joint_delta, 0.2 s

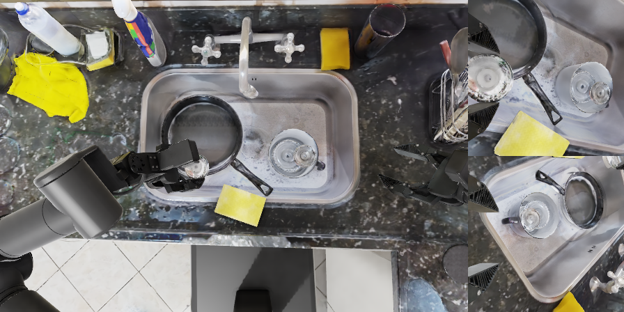R joints -106 -108 99 -133 -57 44 46, 370 -313 282, 35 54 -76, 84 -54 1, 67. L joints -62 60 -49 -137 57 83 -33, 364 136 228, 11 -43 -90, -96 -28 1, 65. Camera 291 -3 1017, 13 6 -99, 0 -100 -6

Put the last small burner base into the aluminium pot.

R500500500500500500500501 L454442438528456494474459
